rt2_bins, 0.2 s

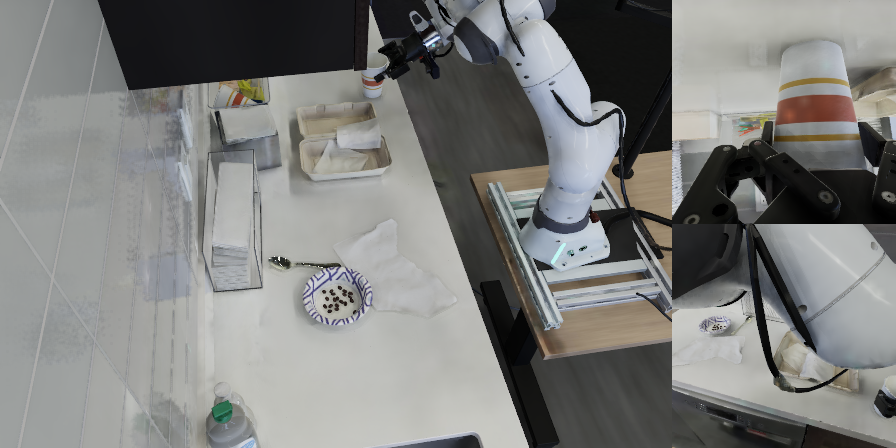R 362 -591 248, 87 9 -48, -7 99 7, 79. Camera 651 839 1284, -8 -63 -77, -99 12 0

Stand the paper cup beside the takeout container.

0 128 128 128 128 128 128 27
